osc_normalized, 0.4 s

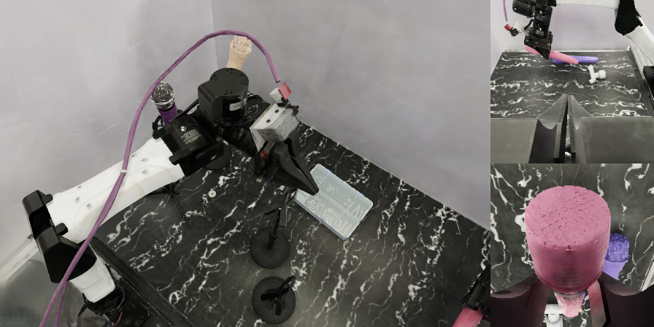R 500 -382 122, 31 2 -95, 2 -100 -1, 35. L 378 35 410, 1 -100 -1, -100 -1 -2, 0. Camera 149 -3 853, 39 29 -87, 61 -79 0

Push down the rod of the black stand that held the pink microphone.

[-0.001, -0.009, -0.089, 0.004, 0.009, -0.002, 1.00, 0.002, -0.026, -0.009, -0.013, 0.003, -0.010, 1.00]
